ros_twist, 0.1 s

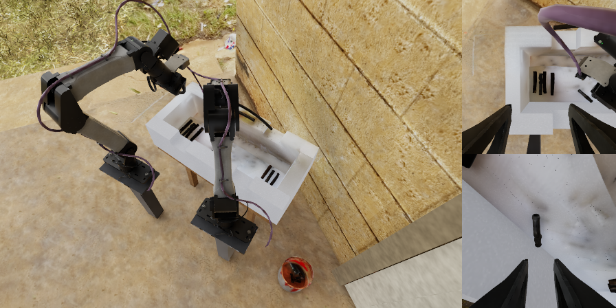R 254 -20 478, -32 -3 -95, 65 -74 -20, 27. L 280 158 669, 42 -4 -91, -10 -100 0, 60. Camera -252 -374 1401, 45 26 -85, 50 -87 0

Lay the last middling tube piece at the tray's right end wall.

right_twist: {linear: {x: -0.002, y: 0.026, z: -0.018}, angular: {x: 0.03, y: 0.05, z: 0.07}}
right_gripper: {position: 0.028}
left_twist: {linear: {x: 0.000, y: 0.000, z: 0.000}, angular: {x: 0.00, y: 0.00, z: 0.00}}
left_gripper: {position: 0.060}
